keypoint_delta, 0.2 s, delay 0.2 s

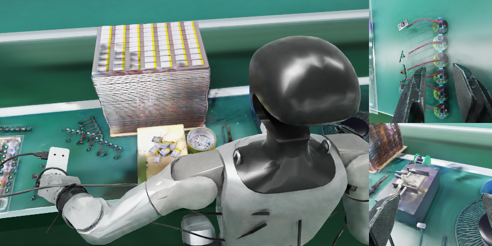R 420 542 435, -46 29 84, 88 4 47, 82. L -370 705 347, -44 78 45, 89 44 11, 24. Camera 723, 0 79 62, 100 0 0

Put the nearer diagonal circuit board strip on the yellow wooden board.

L500497503505502501497498501
